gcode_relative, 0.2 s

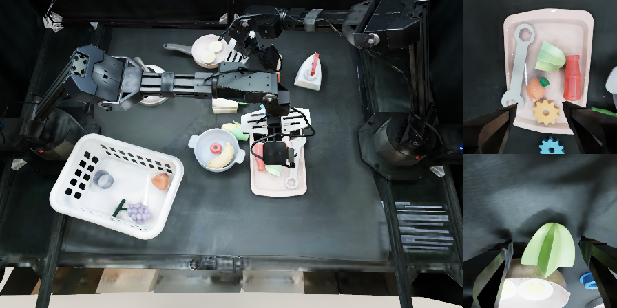R 253 -2 16, 6 19 -98, -94 33 1, 63. L -20 -128 100, -6 -21 -98, -2 98 -20, 52. Camera -318 -13 784, 35 0 -94, 2 -100 0

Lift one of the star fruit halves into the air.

T2 G91 G1 X-0.2 Y-2.0 Z-8.6 A1.3 B-1.2 C-3.4 S52.0
